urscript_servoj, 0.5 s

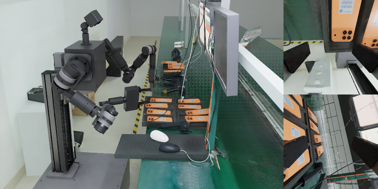R joints 141 -94 -29 92 -44 -84 -149, 376 54 167, 87 50 0, 10 -19 98, 86. L joints -120 -77 111 -115 -33 135 -38, 373 413 99, -1 -2 -100, 1 -100 2, 86. Camera 534 -1775 846, -10 93 -34, 99 11 0
servoj([2.4608, -1.6398, -0.5125, 1.5988, -0.7753, -1.4709, -2.5949]) # right
rq_move(1) # right
servoj([-2.0997, -1.3406, 1.9434, -1.9989, -0.5786, 2.3617, -0.6603]) # left
rq_move(0) # left

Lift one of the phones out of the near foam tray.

servoj([2.4715, -1.6070, -0.6384, 1.6056, -0.8769, -1.3752, -2.6893]) # right
